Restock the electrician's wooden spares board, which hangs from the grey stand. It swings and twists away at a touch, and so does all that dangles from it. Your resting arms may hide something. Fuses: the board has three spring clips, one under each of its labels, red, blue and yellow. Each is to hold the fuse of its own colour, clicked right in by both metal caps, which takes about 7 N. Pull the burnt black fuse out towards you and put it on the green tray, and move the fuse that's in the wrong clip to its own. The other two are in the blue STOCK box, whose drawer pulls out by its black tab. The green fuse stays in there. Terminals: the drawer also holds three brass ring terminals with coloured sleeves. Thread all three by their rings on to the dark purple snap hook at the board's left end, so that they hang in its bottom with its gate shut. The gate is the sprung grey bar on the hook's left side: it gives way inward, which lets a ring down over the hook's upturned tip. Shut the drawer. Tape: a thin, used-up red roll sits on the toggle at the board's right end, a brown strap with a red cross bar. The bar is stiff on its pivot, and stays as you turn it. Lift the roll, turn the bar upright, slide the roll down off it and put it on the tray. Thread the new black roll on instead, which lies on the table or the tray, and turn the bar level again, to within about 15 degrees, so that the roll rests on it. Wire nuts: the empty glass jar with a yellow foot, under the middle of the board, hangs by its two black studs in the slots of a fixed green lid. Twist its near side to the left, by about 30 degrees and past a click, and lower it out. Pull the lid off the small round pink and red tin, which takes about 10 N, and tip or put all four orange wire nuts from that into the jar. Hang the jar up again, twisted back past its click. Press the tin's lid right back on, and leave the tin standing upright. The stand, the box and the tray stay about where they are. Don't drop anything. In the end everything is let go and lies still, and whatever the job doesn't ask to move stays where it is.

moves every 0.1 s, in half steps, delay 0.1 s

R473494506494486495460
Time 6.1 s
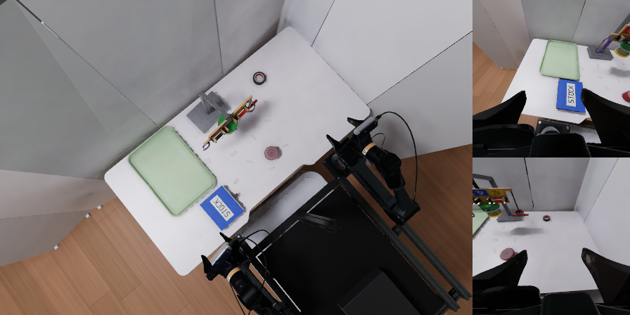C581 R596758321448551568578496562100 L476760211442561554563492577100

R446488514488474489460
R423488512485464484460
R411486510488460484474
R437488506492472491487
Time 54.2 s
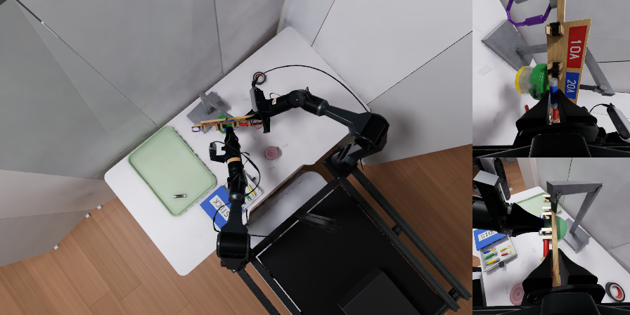C581 R508764331426566489485500599008 L490768322485531594503405532012

L497504497
L498502499
hold
hold
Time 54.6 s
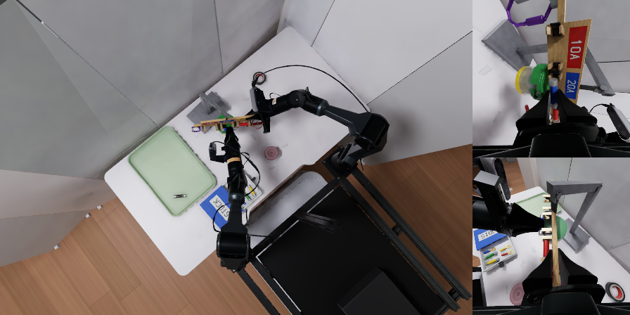C581 R508764332426566489485500599008 L490768322484531594503405532012

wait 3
L496504502499500502490
L493504505497500503490
L492504515
L492504525
L494504532
L494506534
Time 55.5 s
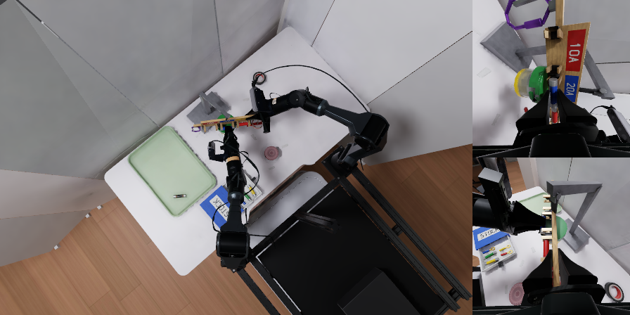C581 R508764332426566489484499599008 L489767323484531594503405532012

R504500498 L496508529
R504500498 L498506517
R501500496493502499492 L497506513
R501500496493502499492 L499502507
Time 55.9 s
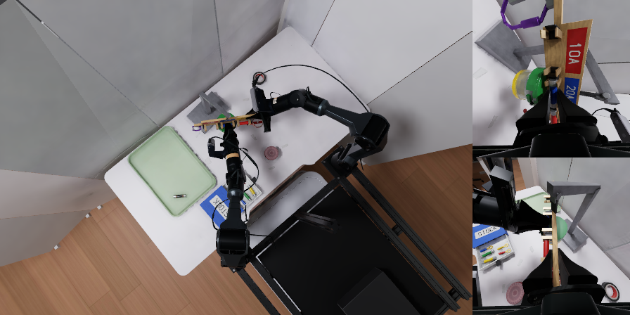C581 R509764332426567490484497599008 L489768326484532594503405533012

R501500496493502499492 L502498504500500503490
R500500494493502499492 L506496500502500501490
R500500494493502499492 L507494495
R501500496493502499492 L501498498
R500500497 L496502502
R500502497 L496502502
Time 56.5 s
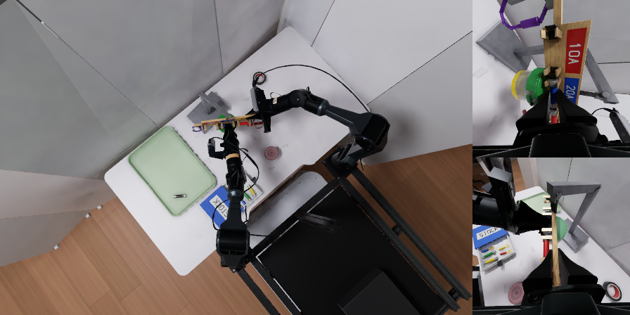C581 R509764332426567489484498599008 L489767325484532594503405533012

hold
hold
hold
hold
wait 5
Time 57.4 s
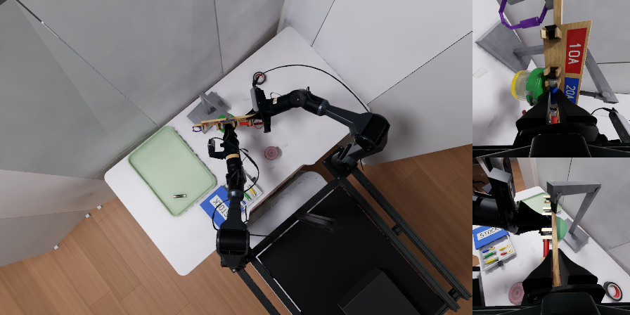C581 R509764332426566489484499599008 L489767325484531594503405532012

hold
L503496484499500502514
L506490466500498503510
L534492455499498502506
L559490454
R499500504 L556494467
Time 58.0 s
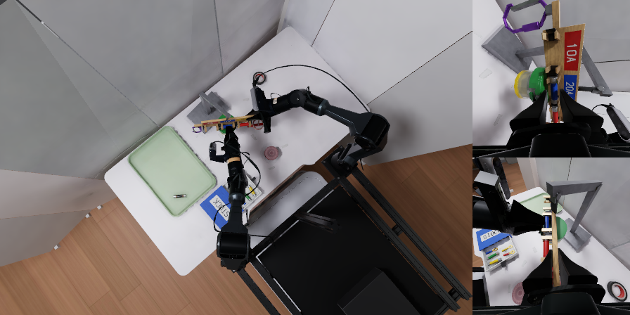C581 R509764331426566488485502599008 L493767320483531594506405532022

R499500504 L557500489500498497500
R499500504 L560504505
R499500504 L562506514500496497500
R499500504 L546504511500496494500
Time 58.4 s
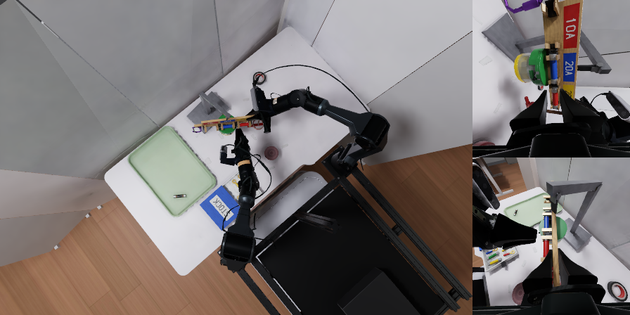C581 R509764331426566488485502599008 L502767320482530593506405532022

R499500504 L523506520498498496500
R499500504 L507506525
R499500504 L503508530497502497500
R499500504 L505506518
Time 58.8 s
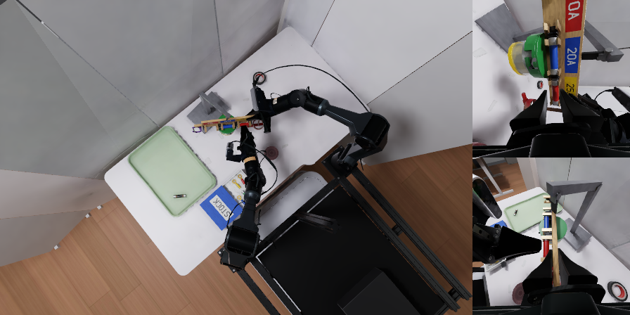C581 R509764331426566488485502599008 L504769324481530593506405532022

R499500504 L502506515495502496500
R499500504 L504504514497502495500
R499500504 L504504517498504496500
R499500504 L504504517
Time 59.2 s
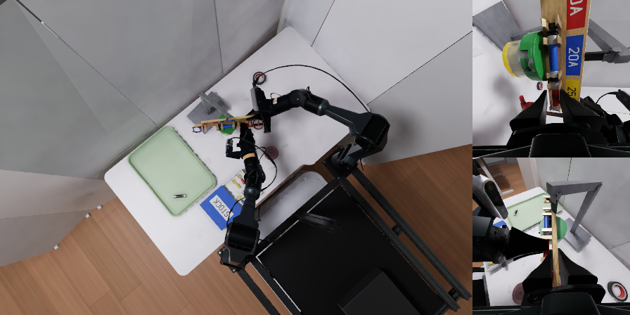C581 R509764331426566488485502599008 L504769326480530593506406532022

R499500504 L505504515497502495500
R499500504 L508500507498502493500
L508498499499500492500
L507498498499500492500
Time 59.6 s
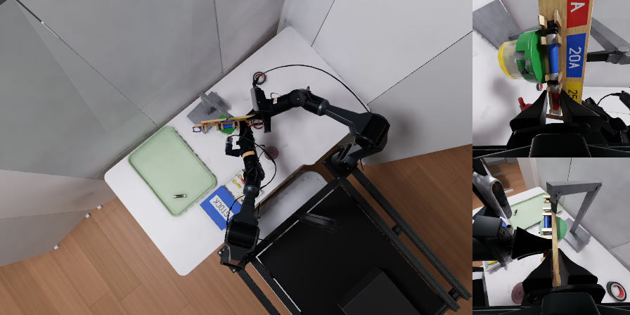C581 R509764331426566488485502599008 L503770328481530593507406532022

L508498499499500492500
L507498498499500492500
L506498500498500493500
L506498500498500493500
L506498500498500493500
L506498500498500493500
L506498500498500493500
L507498498498500493500
L507498498498500493500
L507498498498502493500
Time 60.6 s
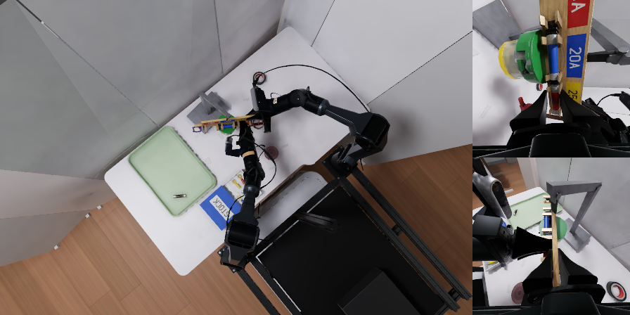C581 R509764332426566488485501599008 L503769328480530593506405532022

L506498500498502493500
L506498500498500493500
L508498499498502493500
L511496502501500490500
L514496505503498487500
L513496503502500489500
L508494499499500492500
L510496498
L510496498
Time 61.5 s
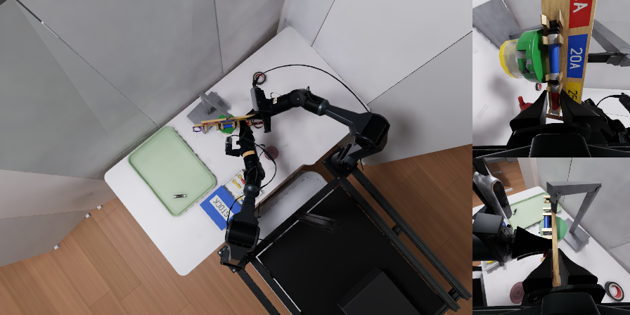C581 R509764332426567488484500599008 L503770328480530593504405531022

L508496499
L510496498
L510496498
L510496498
L510496498
L510496498
L508496499
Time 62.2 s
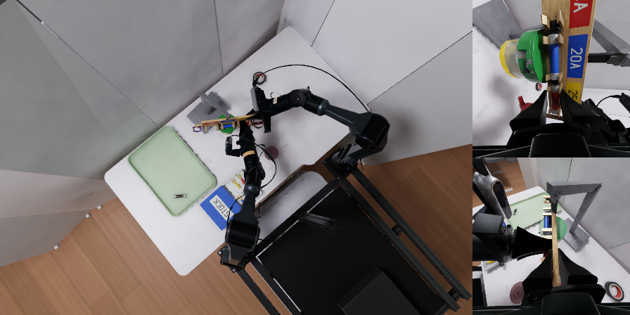C581 R509764332426567488484500599008 L504770328480531593503405532022

L508494499
L506494500
L504494501
L503494500
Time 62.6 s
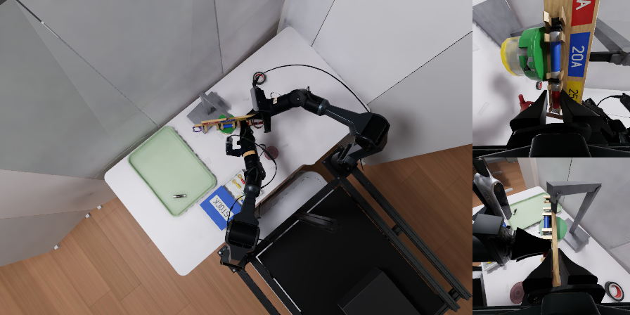C581 R509764332426567488484500599008 L504770328481531593502405532022

L503494500
L503496500
L503496500
L503496500
L503496500
L503494500
L503496500
L503496500
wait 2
L503498500500500500479
L503498500500500500479
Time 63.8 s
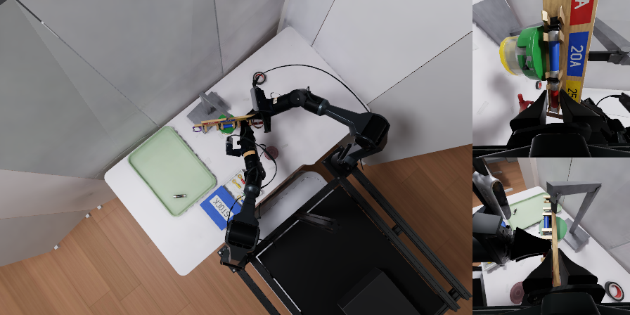C581 R509764332426567488484500599008 L504769328481531593502405532017

L501502498500502500488
L500502500500502500488
L500502500500500500488
hold
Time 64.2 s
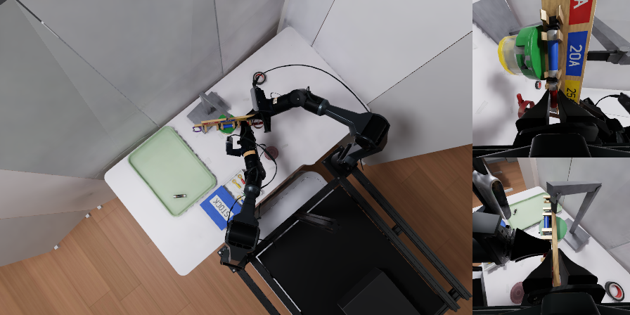C581 R509764332426567488485500599008 L505769328481531593501405532013

hold
L504498477
L507494456503498497490
L495494445503498500490
L478492446
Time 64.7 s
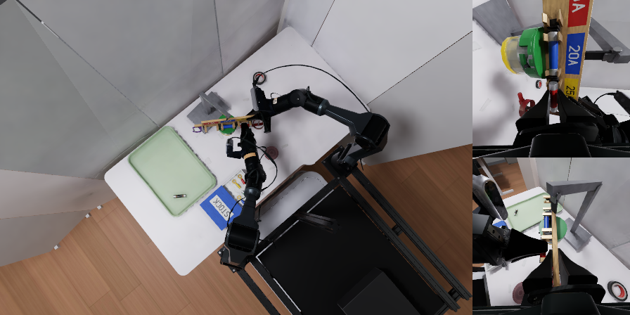C581 R509764331426567487485502599008 L506769323482532593501405533013

L446492461502500501490
L425500474499502504490
L409504479
L410508482
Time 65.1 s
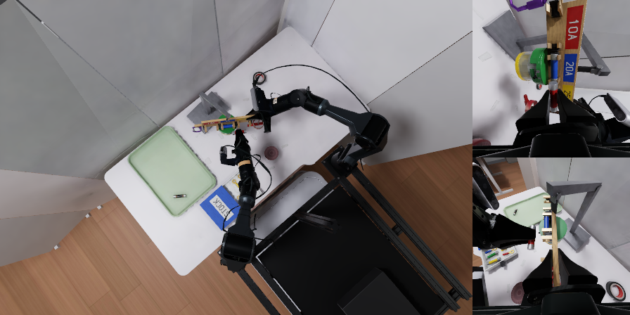C581 R509764332426566488485501599008 L497767319482530594501405531013

L441508486
L445506487
L447506485496502502490
L445506487
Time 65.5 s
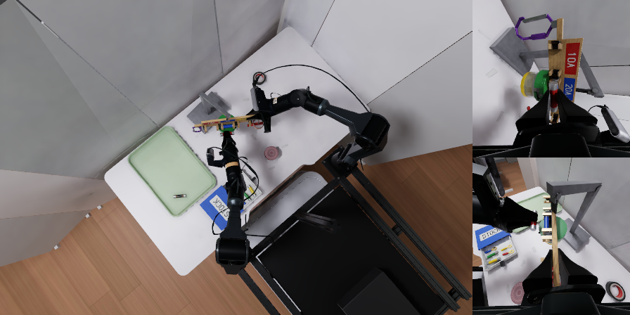C581 R509764332426566488485501599008 L485766317482531594501405531013

L449508485
L458508487497500503490
L465508488
L471508491
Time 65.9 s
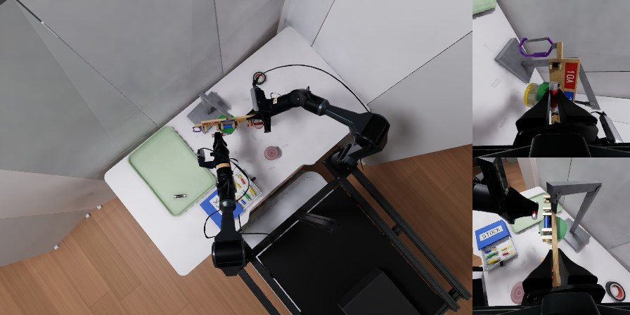C581 R509764332426566488485501599008 L478766316482531593502405532013

L475508489
L478508489
L479508490
L483508493
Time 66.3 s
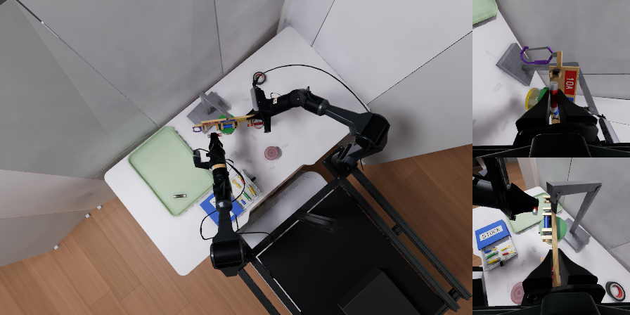C581 R509764332426566488485501599008 L474766315482531593503405532013

L490506496
L494504500
L497504500
L497502500
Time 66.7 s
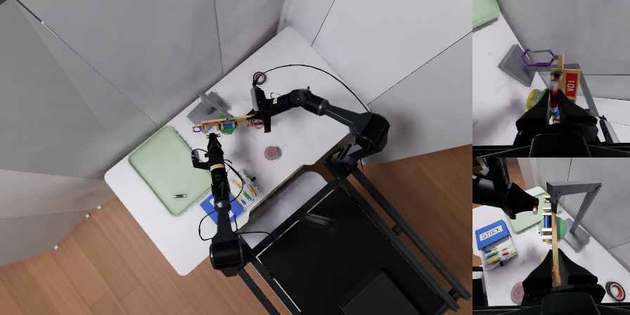C581 R509764332426566488485501599008 L474766315482532593502405533013

L496502502
L494500500
L494500500
L494502500
L497502500
L497500500
L494502500
L494502500
L494500500
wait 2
L495504509
L494508516500498497490
L493510517
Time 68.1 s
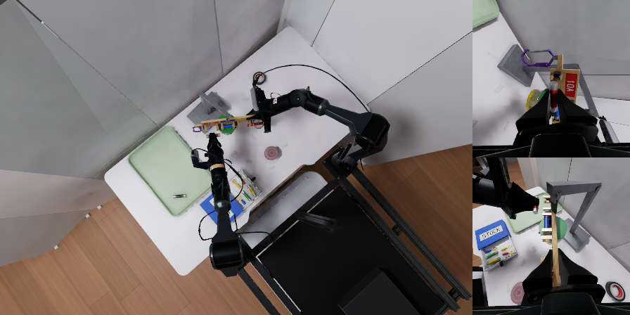C581 R509764332426566488485501599008 L474766316482531593502405532013

L492512515
L494510513
L494510513
L494508513
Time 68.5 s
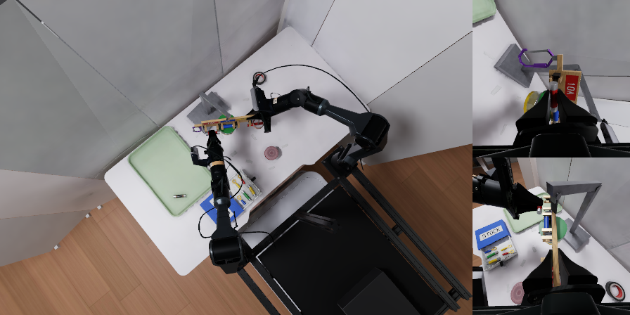C581 R509764332426566488485501599008 L473766318482531593502405532013

L495506506
L497502500499500502490
L496502499
L496502499
